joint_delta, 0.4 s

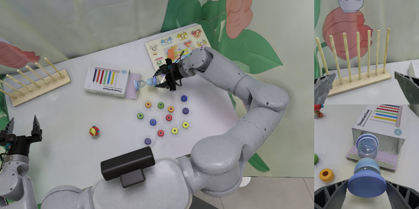R joints -45 -29 15 -81 38 -2 48, 405 -166 85, 15 73 -67, 98 -19 1, 43. L joints 142 -56 -122 -122 -41 10 -15, 366 355 219, 94 -17 -31, -18 -98 0, 78. Camera 25 -47 1195, 24 -8 -97, -31 -95 0

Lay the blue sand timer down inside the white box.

R394512506482569412373457
